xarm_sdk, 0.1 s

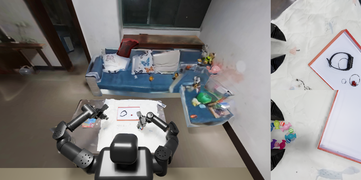R 427 -144 8, 10 3 -99, 34 -94 0, 55. L 489 260 121, 27 -26 -93, -70 -71 0, 26. Camera -102 -52 1259, 67 -2 -74, -1 -100 2
right.set_servo_cartesian([426.5, -144.0, 8.3, 180.0, -5.9, 19.9])
right.set_gripper_position(498)
left.set_servo_cartesian([488.6, 260.0, 121.4, -179.9, -22.1, -44.7])
left.set_gripper_position(233)

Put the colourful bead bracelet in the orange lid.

right.set_servo_cartesian([425.7, -143.9, 8.3, 180.0, -6.0, 19.9])
right.set_gripper_position(339)
left.set_servo_cartesian([488.6, 260.0, 121.3, -179.9, -22.1, -44.7])
left.set_gripper_position(244)
